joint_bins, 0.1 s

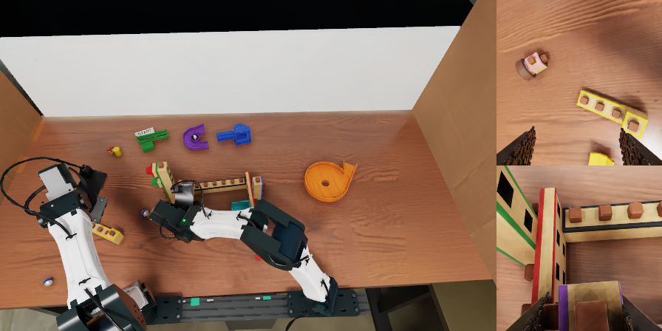R joints 66 118 81 -21 38 50, 299 146 82, 73 10 -67, 12 -99 -1, 43. L joints 29 64 60 -51 0 44, 249 399 212, 49 29 -82, -15 -90 -41, 57. Camera -150 -30 964, 56 -2 -83, -4 -100 0

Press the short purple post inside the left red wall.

128 128 128 128 128 128 0 128 128 128 128 128 128 142
